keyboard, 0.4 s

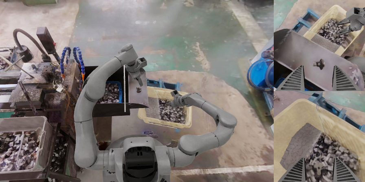R 314 1327 713, -19 90 40, 89 -1 46, 68. L 27 1003 719, 21 97 11, 52 -1 -86, 72. Camera 1850, 1 85 53, 100 -2 0

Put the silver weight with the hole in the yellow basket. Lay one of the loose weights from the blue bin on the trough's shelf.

R> r1 z2 L> r1 z2
